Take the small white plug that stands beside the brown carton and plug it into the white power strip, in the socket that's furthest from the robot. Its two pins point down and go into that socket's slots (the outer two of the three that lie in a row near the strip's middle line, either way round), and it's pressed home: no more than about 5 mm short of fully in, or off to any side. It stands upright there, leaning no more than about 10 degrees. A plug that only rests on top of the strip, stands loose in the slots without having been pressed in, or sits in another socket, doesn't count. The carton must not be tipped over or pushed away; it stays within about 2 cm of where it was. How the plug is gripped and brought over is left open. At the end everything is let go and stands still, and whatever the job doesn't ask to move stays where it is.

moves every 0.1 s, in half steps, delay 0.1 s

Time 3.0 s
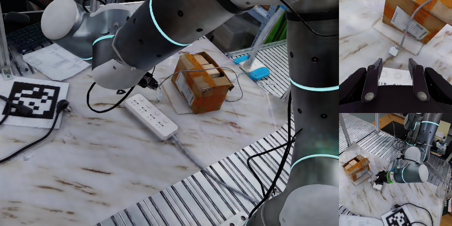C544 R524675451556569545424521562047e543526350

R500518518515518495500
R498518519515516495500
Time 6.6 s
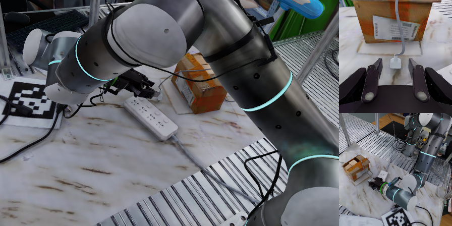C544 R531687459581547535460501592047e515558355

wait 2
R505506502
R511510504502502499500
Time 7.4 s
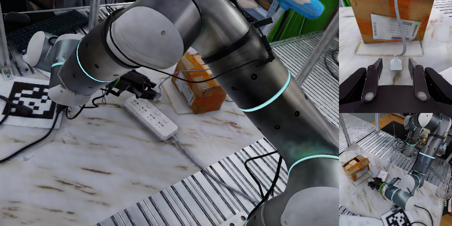C544 R533689460581547534461500592047e514559356

R512508503
R510508502
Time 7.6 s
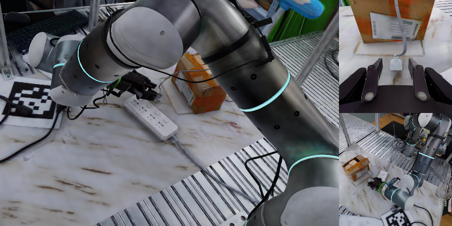C544 R534690461581547534461500592047e514560357

R508506503
R508506503
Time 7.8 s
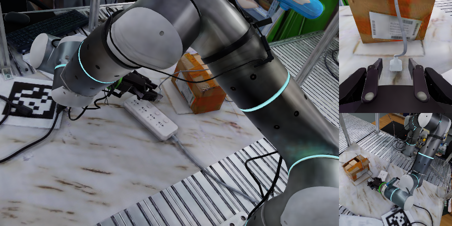C544 R535691461581547534461500592047e514560357

R508504503
R507504501
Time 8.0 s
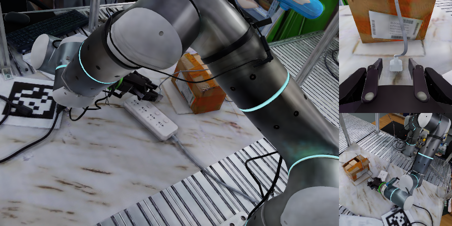C544 R535692461581547534461500592047e514560357

R505504502
R505504502
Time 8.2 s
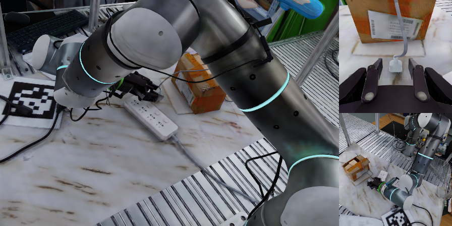C544 R536692461581547534461500592047e514560357

R505504502
R505504502
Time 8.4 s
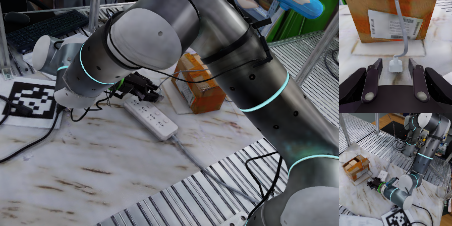C544 R536692461581547534461500592047e514560357

R505504502
R505504502
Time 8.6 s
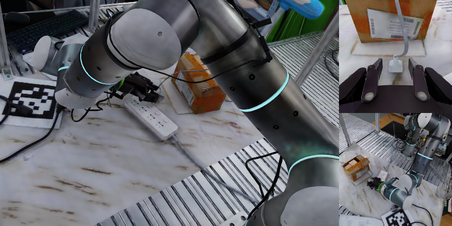C544 R536693461581547534461500592047e514561358

R505504502
R505504502
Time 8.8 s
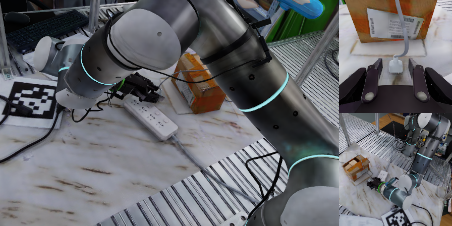C544 R537693462581547534461500592047e514561358

R505504502
R505504502
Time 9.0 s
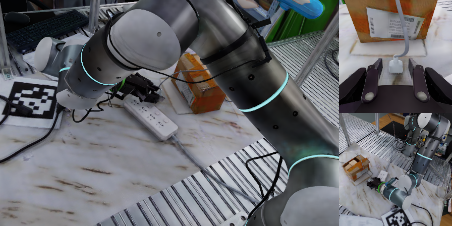C544 R537694462581547534461500592047e514561358

R504504500
hold
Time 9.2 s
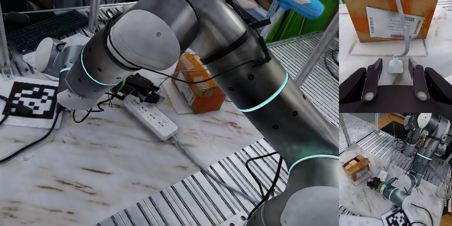C544 R537694462581547534461500592047e514561358

hold
hold
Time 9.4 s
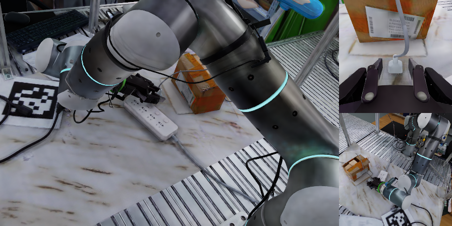C544 R538694462582547534461500592047e514561358

hold
R500500500501500502460
R500500500501500502460
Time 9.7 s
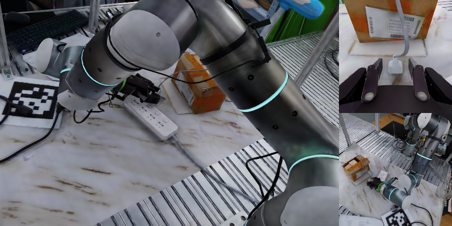C544 R538695462581547534461500592047e514561358

R500498500500500500460
R499496503500500500469
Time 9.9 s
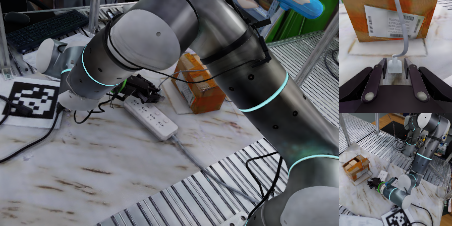C544 R538695462581547534461500592028e514561358

R498498501500500500476
R498498501500500500476
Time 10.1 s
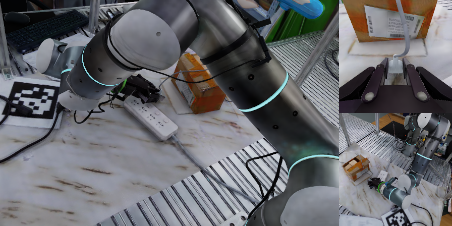C544 R538695462581547534461500592025e514561358

R498498501500500500476
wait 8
R496482497500494500490
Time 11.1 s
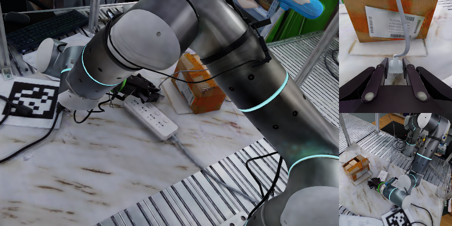C544 R538695462581547534461499592025e514561358

R491466495500488500490
R475454481500480500490
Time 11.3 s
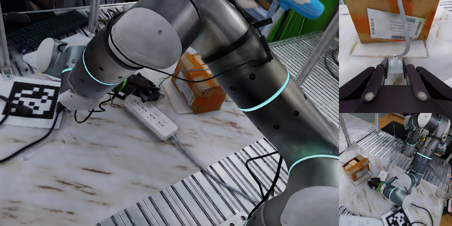C544 R538694462581547535460499592025e514560358

R460452468500474500490
R464468462498478501490
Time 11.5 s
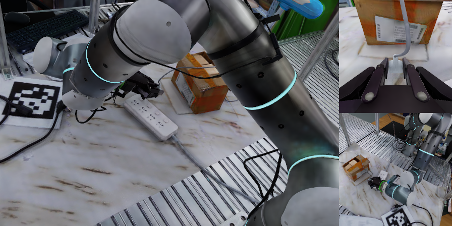C544 R534688462577547543452499588025e517554353

R474484466497484499490
R481492474499488498490
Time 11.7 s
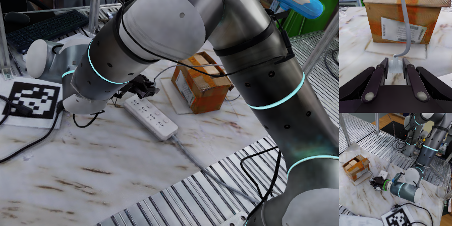C544 R530685459574547548446499584025e518549349

R480494477500488500490
R475492476500488500490
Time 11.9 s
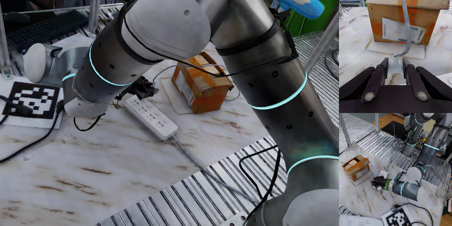C544 R529684457572547551443499582025e519547347

R477494476500490500490
R476498478498490501490
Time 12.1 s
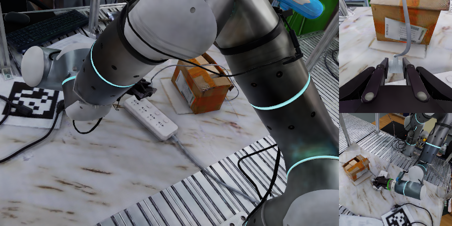C544 R527683456571546554440499580025e520545346

R477500480498490501490
R480500481500490500490e499492476
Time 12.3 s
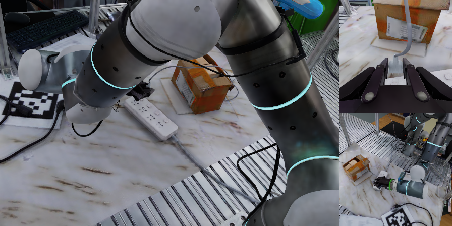C544 R525682454569547556438499578025e520544344

R480502481500492500490e498494477
R483500484499492498490
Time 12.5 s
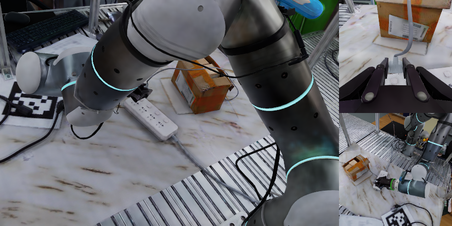C544 R523682453567547557436499577025e520543343

R486498489500494500490
R488498490
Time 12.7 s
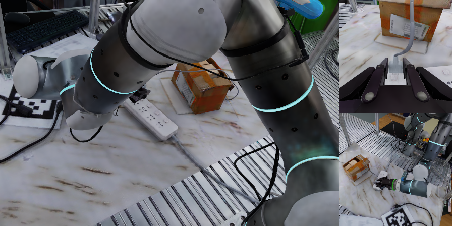C544 R521682452566547559433499575025e520543341

R488500490500494500490
R488504490500494500490
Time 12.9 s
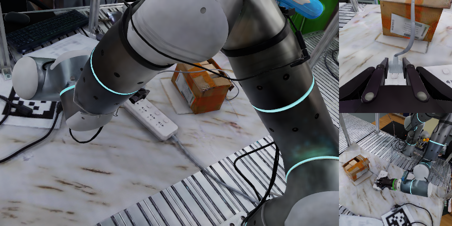C544 R520682451565547560433499574025e520542340

R490506489500494500490
R491506491
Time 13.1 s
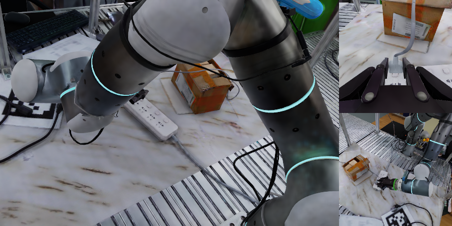C544 R519682451564547561431499573025e520542340

R491504491e496500482
R491504491498496501490e495500480
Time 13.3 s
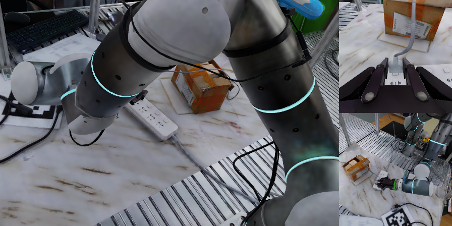C544 R519682450563547562431499572025e520542339

R490502494
R499502494500496500490
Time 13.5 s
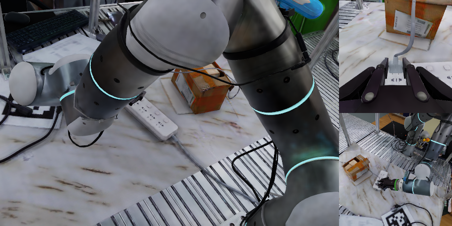C544 R517683450562547562430499571025e520542338

R496502495
R497502493
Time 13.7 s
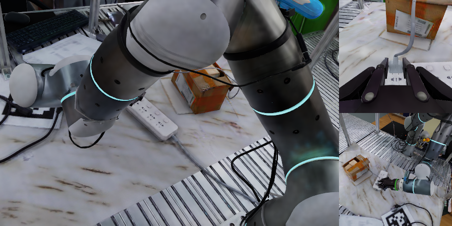C544 R517683449562547563429499570025e520542337

R495502494500498500490
R496504495
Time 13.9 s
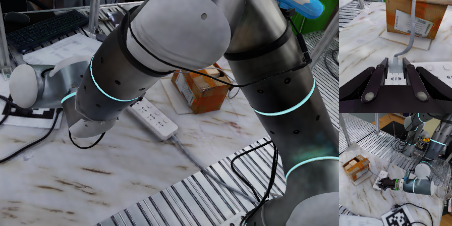C544 R517683449561547563429499570025e520542337

R498506496
R498508496e489508487
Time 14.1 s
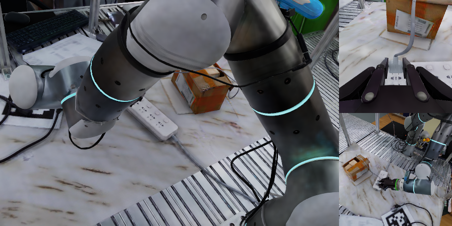C544 R517683449561547563428499570025e519542336

R498510496e489510486
R499508498
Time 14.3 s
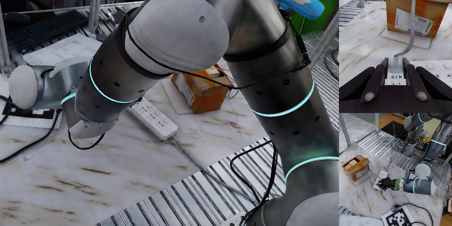C544 R516684449561548563428499570025e519542336

R501508497
R501506497
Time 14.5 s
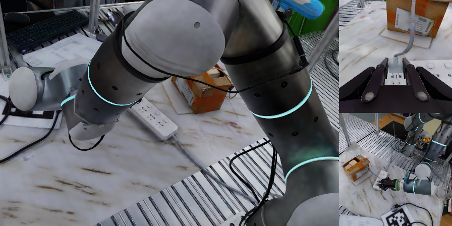C544 R517684449561547564428499570025e518543335

hold
hold
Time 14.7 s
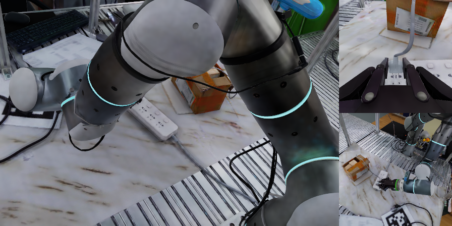C544 R517685449561547564428499570025e518543335

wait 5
R500502500
R500504500502498499490
R500506500
R499506498
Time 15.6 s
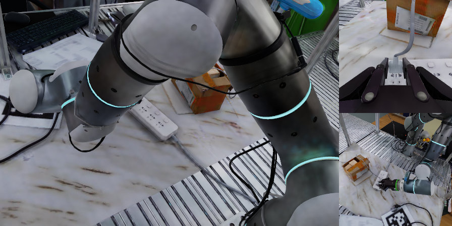C544 R516686449561547564428499569025e517544335

R500506500
R498504501
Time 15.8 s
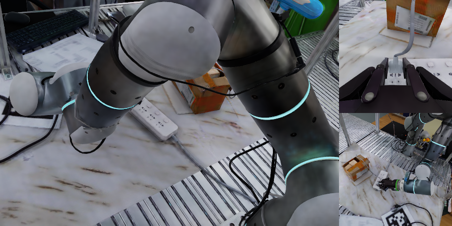C544 R517686448561547564428499569025e517544334

R498506501
R498506501e489508487
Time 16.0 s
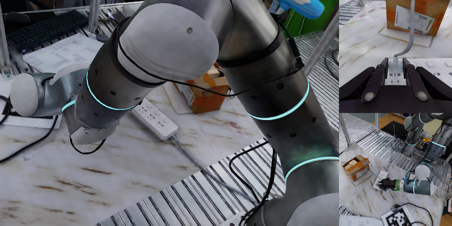C544 R517687448561546564428499569025e517545334

R498504501e491508486
R497500504
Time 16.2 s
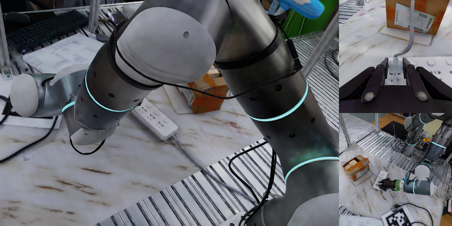C544 R517688448561547564428499569025e516545334

R501502502
R500504500
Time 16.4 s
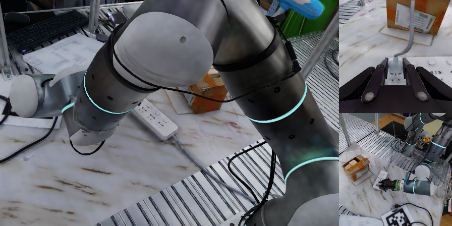C544 R516688448561547565428499569025e515546333

R498504501
R498506501
